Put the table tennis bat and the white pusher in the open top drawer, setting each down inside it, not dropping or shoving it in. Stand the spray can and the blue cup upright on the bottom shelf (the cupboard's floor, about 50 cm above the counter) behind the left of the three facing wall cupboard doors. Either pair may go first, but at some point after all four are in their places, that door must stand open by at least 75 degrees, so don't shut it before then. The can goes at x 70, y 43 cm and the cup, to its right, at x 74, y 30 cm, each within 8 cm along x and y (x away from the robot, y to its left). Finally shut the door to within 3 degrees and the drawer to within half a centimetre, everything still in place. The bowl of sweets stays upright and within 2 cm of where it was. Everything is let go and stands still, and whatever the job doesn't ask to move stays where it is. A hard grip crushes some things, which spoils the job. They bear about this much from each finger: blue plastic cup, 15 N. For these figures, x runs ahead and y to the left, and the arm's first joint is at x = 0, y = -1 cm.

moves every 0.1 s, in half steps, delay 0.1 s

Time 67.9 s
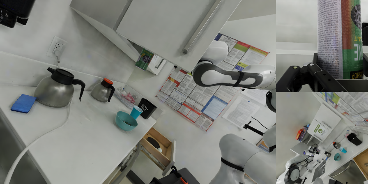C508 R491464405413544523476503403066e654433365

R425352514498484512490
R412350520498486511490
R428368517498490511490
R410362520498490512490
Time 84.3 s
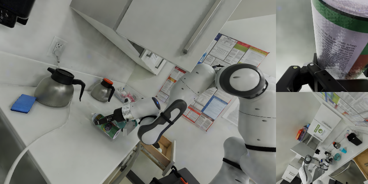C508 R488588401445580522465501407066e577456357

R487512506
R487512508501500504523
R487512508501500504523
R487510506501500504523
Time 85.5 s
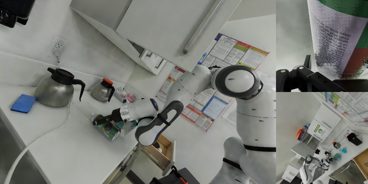C508 R486590402443579522465501406089e575459359

hold
R502486498494502485500
R502476498487502472500
R504464499486500460500
R508450511487496454500
R508452515485496454500
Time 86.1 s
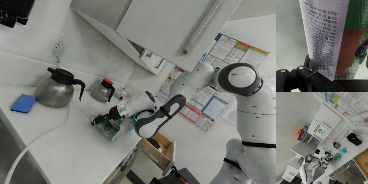C508 R486590400456588517464500407089e581455365

R506462509483496454500
R504476501481496454500
R501488492478498453500
R496492486478498453500
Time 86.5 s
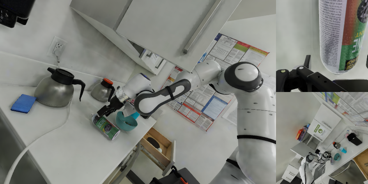C508 R488582403481598508465501406089e590451376

R490496485478498453500
R489500492478498453500
R488504498478498453500
R487506506480500452500
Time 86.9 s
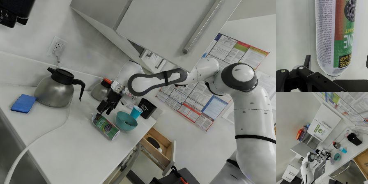C508 R489579401503600499466500406089e588455378

R485508508482500452500
R487510506485502454500
R487510506487502454500
R487514506491502467500
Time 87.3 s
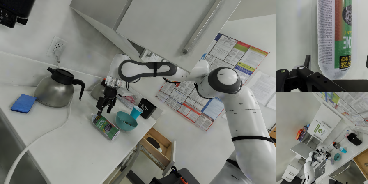C508 R490576401529595489466499406089e579466381

R483518507495502481500
R485518506498502490500
R491514507501502494500
R495508507
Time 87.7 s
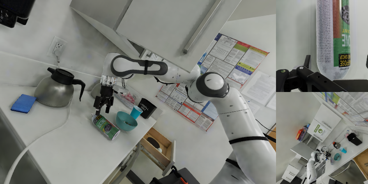C508 R488578401535592485465498406089e573475381

R499508504503500495500
R498508502
R500506500
R500504502
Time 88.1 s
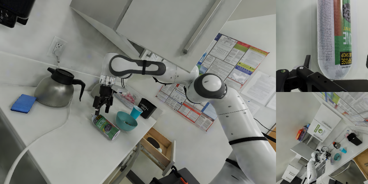C508 R488578402537592486465500406089e572477380

R502502502
R503500504
hold
hold
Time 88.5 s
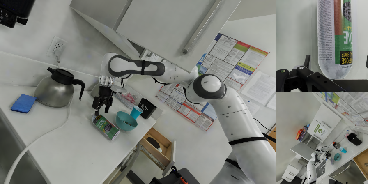C508 R487579402537592487465500406089e571477380

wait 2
R518514497500498502500
R532530497502496502500
R536552496
R536564496
R530556495502498502500
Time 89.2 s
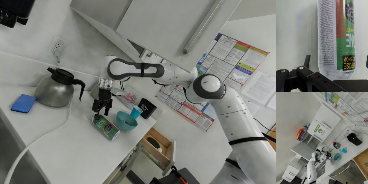C508 R490583401538592486466500406089e571477380

R521542493
R514524496
R508514497
R504508501
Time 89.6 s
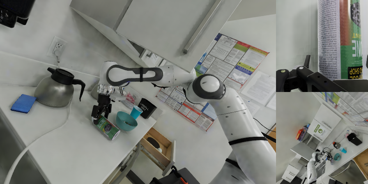C508 R493589400539591486466500406089e572477381

R504506501
R502504502503500504460
R502504502503500504460
R504502501503500504460
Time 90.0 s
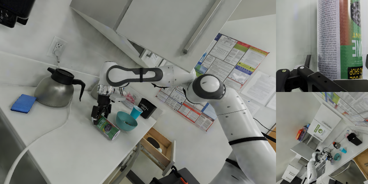C508 R492590400538591486466500406076e572477381

R506500501502500502460
R506496501502500500460
R506496501502500500460
R506496501502500500460
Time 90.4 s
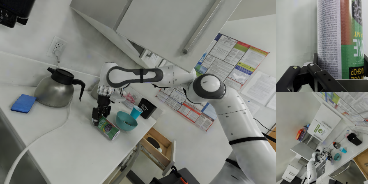C508 R492590400537592486466499406066e572477381

R504496501
R502496502
R500496502
R500496500
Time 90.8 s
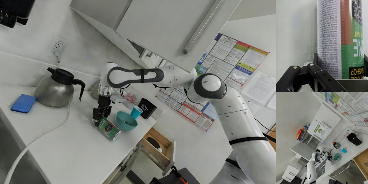C508 R493590400537592486466500406066e573476381

R501468496
R507442491500502498490
R498414500
R493394509500500498490
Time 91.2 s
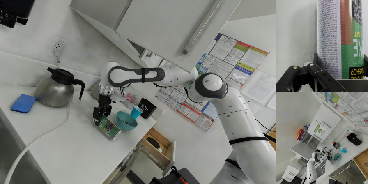C508 R493586400537592487466501406066e574474381

R493414509
R493442505
R496472499
R495490495494500499490
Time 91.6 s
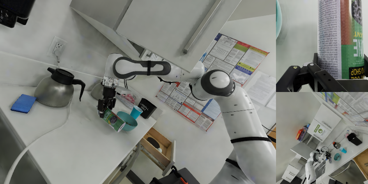C508 R493577402536593490466503406066e575469379

R495496493493500497490
R495496493493500497490
R495496493494500499490
R489496494494500501490
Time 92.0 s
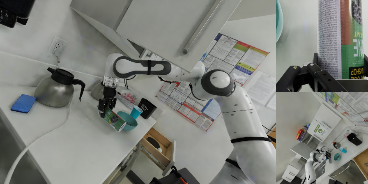C508 R493576402538592489466503406066e575469379

R489498496
R491500497
R496502499
hold
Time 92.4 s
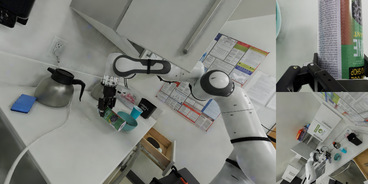C508 R492575402537592487466500406066e575470380

hold
hold
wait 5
R504496501506498515490
R504492501511494531490
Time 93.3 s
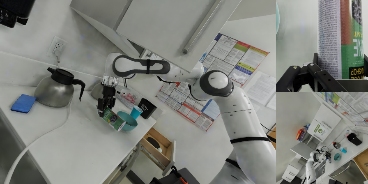C508 R491576401536592487466500406066e576469379

R507486503515492544490
R521476503520490549490
R532466499521490553490
R536462496521490553490
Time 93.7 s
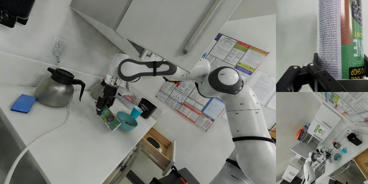C508 R486575403517598493469499405066e581461378

R537458492521490553490
R535454488521490553490
R530446485521492555490
R524438482519492556490
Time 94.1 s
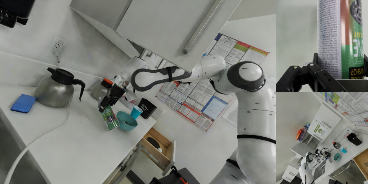C508 R486571403490599502472499404066e592449374

R520428483517492556490
R516418483517492556490
R512406486517494556490
R508396487517494556490
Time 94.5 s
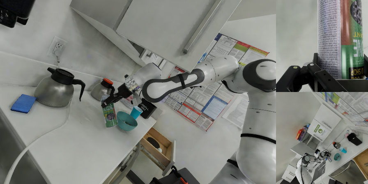C508 R484560402459591509475499403066e602441370

R504386485517494554490
R502380488516494552490
R496380488514490548490
R490384489510488549490
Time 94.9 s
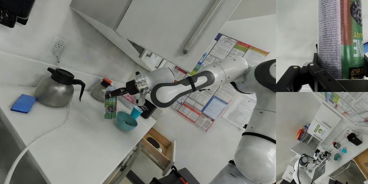C508 R481545400437577512478497403066e609437369

R490380489505490546490
R490376489503490544490
R486370488498490541490
R482362491496490537490
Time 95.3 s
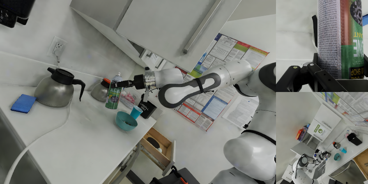C508 R479529400424564511483496402066e618436373

R488356490495488531490
R493346491493486530490
R499330492492484526490
R505314495492482526490
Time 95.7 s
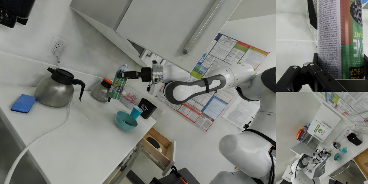C508 R479515399419558507488494401066e627437378

R505346495493486521490
R510336496493486521490
R514330496493484517490
R511358494497486517490
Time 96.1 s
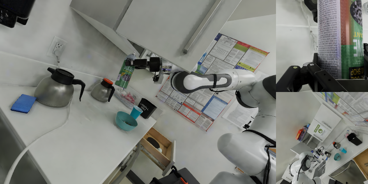C508 R480496399416555499494489401066e641441387

R510340498494490515490
R510330500494492513490
R508358499496494513490
R502340502498496512490e525510506
